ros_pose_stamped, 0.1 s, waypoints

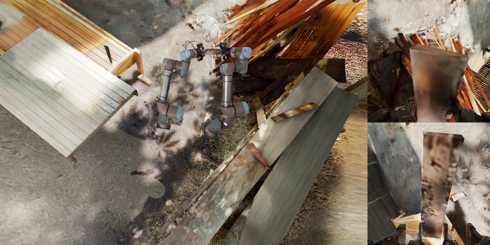R 422 -102 479, 38 70 -60, -70 -20 -68, 88. L 442 0 429, 68 -50 -53, 69 21 69, 56. Camera -804 84 1822, 37 -1 -93, 16 -98 8
right_pose: {position: {x: 0.4216, y: -0.1023, z: 0.4788}, orientation: {x: -0.776, y: 0.444, z: 0.011, w: 0.447}}
right_gripper: {position: 0.0876}
left_pose: {position: {x: 0.4416, y: 0.0004, z: 0.4288}, orientation: {x: 0.624, y: 0.614, z: 0.075, w: 0.478}}
left_gripper: {position: 0.0564}

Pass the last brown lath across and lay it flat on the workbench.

right_pose: {position: {x: 0.4211, y: -0.1013, z: 0.4788}, orientation: {x: -0.778, y: 0.443, z: 0.013, w: 0.446}}
left_pose: {position: {x: 0.4342, y: 0.0010, z: 0.4342}, orientation: {x: 0.624, y: 0.615, z: 0.075, w: 0.477}}
left_gripper: {position: 0.0163}
